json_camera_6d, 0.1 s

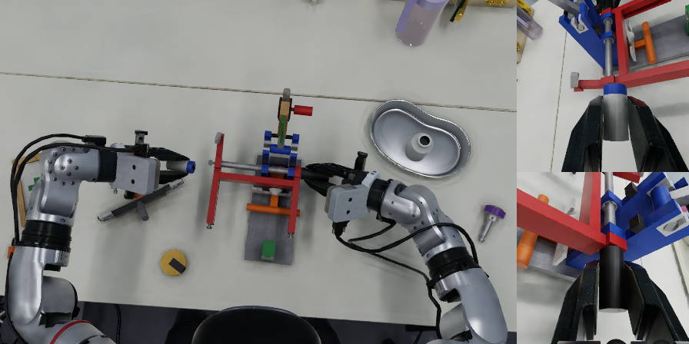R 84 4 887, -84 -28 46, 10 -92 -37, 18. L -114 -9 839, 86 1 51, -12 98 18, 18. Camera 925, 0 -29 -96
{"right": {"position": [0.084, 0.004, 0.887], "rotation": [-0.527, 0.267, -0.806, 0.099, -0.923, -0.371], "gripper": 0.018}, "left": {"position": [-0.114, -0.009, 0.839], "rotation": [0.496, 0.217, -0.841, -0.120, 0.976, 0.182], "gripper": 0.018}}

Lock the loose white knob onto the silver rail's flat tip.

{"right": {"position": [0.083, 0.003, 0.886], "rotation": [-0.536, 0.336, -0.774, 0.090, -0.889, -0.449], "gripper": 0.013}, "left": {"position": [-0.115, -0.013, 0.861], "rotation": [0.557, 0.161, -0.815, -0.125, 0.986, 0.109], "gripper": 0.011}}
